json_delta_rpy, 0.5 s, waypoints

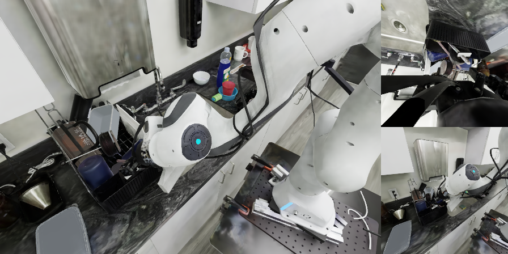R 495 314 249, 70 3 -71, -10 99 -5, 87. Camera 123 495 782, 41 -54 -73, -80 -60 0

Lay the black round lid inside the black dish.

{"arm": {"position": {"x": 17.5, "y": 23.3, "z": -10.0}, "rotation": {"roll": 2.4, "pitch": 0.3, "yaw": 0.2}, "grip": 1.00}}
